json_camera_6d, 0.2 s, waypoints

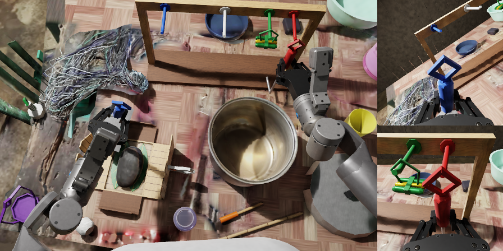R 255 -163 847, -10 -76 64, 99 -9 5, 22. L -160 -32 753, 30 -81 50, 87 45 20, 23. Camera 967, 0 -35 -94
{"right": {"position": [0.255, -0.163, 0.847], "rotation": [-0.022, -0.646, -0.763, 0.994, -0.094, 0.051], "gripper": 0.022}, "left": {"position": [-0.160, -0.032, 0.753], "rotation": [0.387, -0.376, -0.842, 0.871, 0.448, 0.200], "gripper": 0.023}}

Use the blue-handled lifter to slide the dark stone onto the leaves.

{"right": {"position": [0.255, -0.177, 0.853], "rotation": [-0.019, -0.646, -0.763, 0.994, -0.093, 0.054], "gripper": 0.000}, "left": {"position": [-0.128, -0.088, 0.771], "rotation": [0.269, -0.378, -0.886, 0.921, 0.369, 0.123], "gripper": 0.000}}
